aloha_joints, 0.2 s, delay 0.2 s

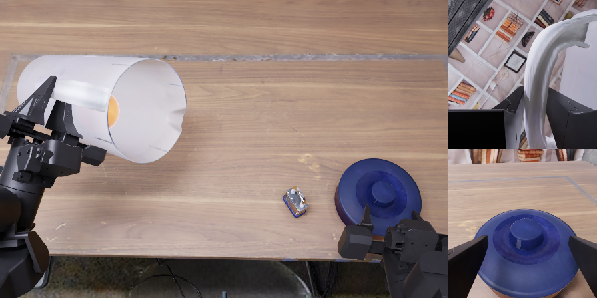R joints -7 80 17 41 -1 0, 358 -295 93, 92 -11 -38, -13 -99 -1, 78. L joints 5 93 48 65 21 52, 471 229 320, 91 -28 30, 9 -57 -82, 15. Camera 152 1 794, 43 0 -90, 0 -100 0
[0.090, 1.630, 0.833, 1.127, 0.366, 0.904, 0.17, -0.131, 1.402, 0.298, 0.708, -0.009, 0.008, 0.91]

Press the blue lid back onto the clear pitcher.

[0.073, 1.636, 0.801, 1.109, 0.323, 0.752, 0.00, -0.124, 1.521, 0.353, 0.775, -0.005, 0.010, 0.89]
